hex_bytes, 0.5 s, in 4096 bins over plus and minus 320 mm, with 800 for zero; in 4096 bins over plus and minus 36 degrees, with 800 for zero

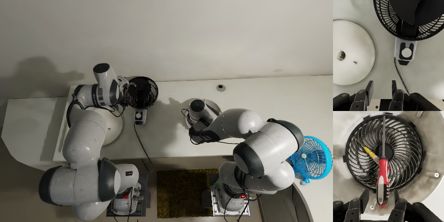R 177 1165 512, 12 98 16, 79 0 -61, 46. L -284 980 535, 1 100 0, 100 -1 3, 35. Camera 1275, -2 89 46, 100 2 0

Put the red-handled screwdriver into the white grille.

8787FF5AB8008008007CA8008008008008008009CD
